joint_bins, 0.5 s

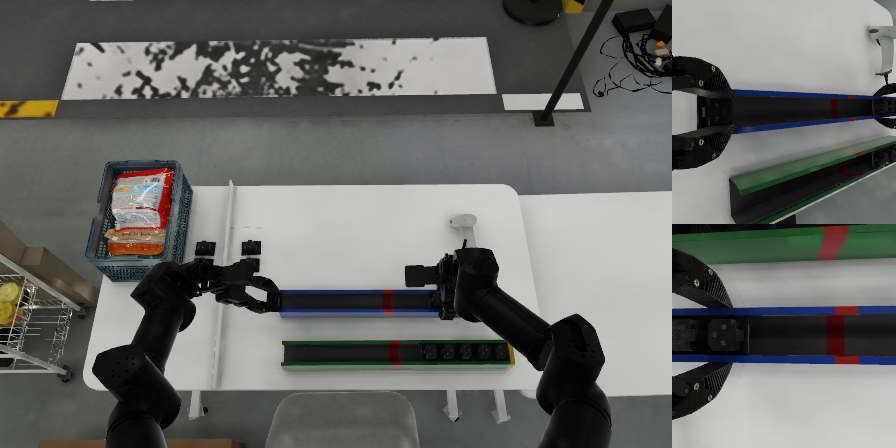R joints -55 -35 80 -67 8 32 60, 487 -271 40, 1 2 -100, 100 -4 0, 62. L joints -52 28 -67 -31 11 -23 -62, 502 169 75, 1 -63 -78, -100 6 -6, 32. Camera 70 6 1362, 45 0 -90, -4 -100 -1

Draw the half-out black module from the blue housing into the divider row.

128 127 128 127 128 129 128 58 156 183 143 5 155 234 176 0
